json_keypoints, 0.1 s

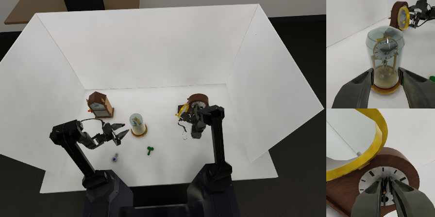R 446 -261 126, 99 -16 -1, -6 -49 87, 7. L 313 193 132, 54 -80 -26, -83 -55 -2, 39. Camera -163 -31 1092, 53 -1 -85, -6 -100 -2
{"right": {"points": [327.6, -241.9, 127.5, 446.9, -254.2, 114.0, 445.2, -267.4, 137.7]}, "left": {"points": [248.5, 288.6, 163.2, 289.0, 176.3, 131.8, 337.8, 208.8, 133.1]}}

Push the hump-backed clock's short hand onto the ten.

{"right": {"points": [327.6, -240.2, 126.0, 446.9, -252.4, 112.3, 445.4, -264.9, 135.0]}, "left": {"points": [248.7, 288.4, 163.1, 289.1, 176.0, 131.6, 338.0, 208.5, 132.9]}}
